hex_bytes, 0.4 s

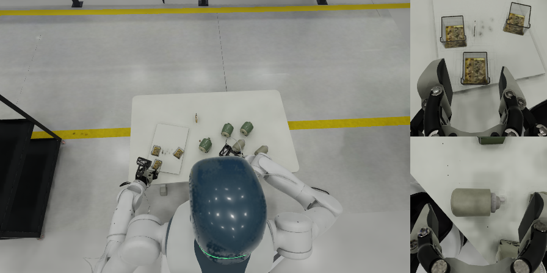R 139 1189 395, -53 76 36, 56 0 83, 107. L -261 1224 367, 29 50 81, 94 0 -34, 64. Camera 1298, 2 91 41, 100 -2 0

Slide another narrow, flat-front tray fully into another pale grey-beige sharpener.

6A893F6727808008AC3788008008008008008007E2
